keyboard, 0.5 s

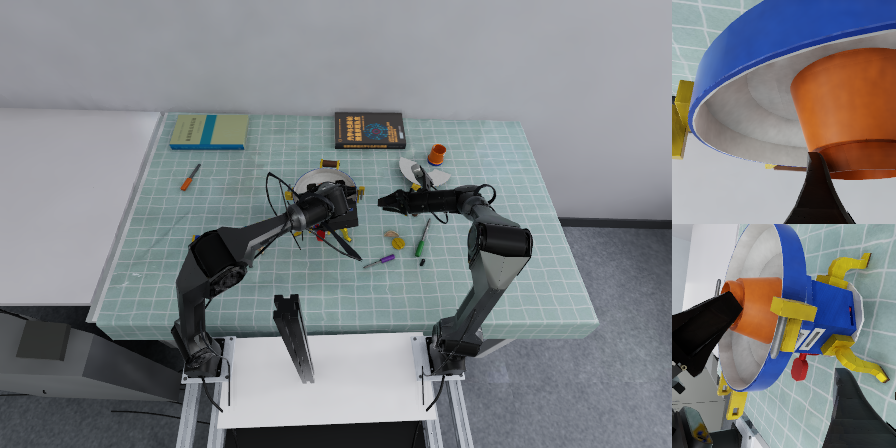R 149 810 562, -85 47 24, 52 83 20, 27. L -16 771 578, -9 71 69, -99 2 -16, 47. Camera 968, 1 85 52, 100 -2 0

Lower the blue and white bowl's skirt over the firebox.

L> d1 x45
